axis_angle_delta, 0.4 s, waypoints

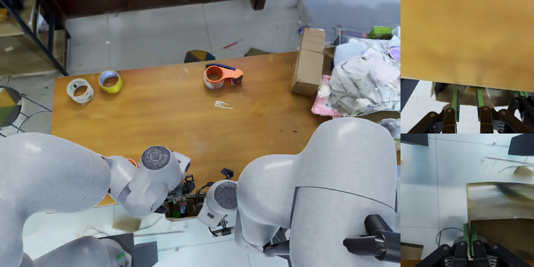R 145 -36 -42, 4 6 -100, -12 99 6, 4. L 171 86 22, -18 -6 -98, 21 -98 2, 28. Camera 69 22 956, 33 -5 -94, -14 -99 0

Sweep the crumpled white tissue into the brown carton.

right position: 0.0 0.0 0.0; rotation: 0.87 -0.46 0.18 0.1; gripper: 0.0
left position: 0.3 -0.9 0.3; rotation: -0.74 -0.55 -0.39 1.1; gripper: 2.8
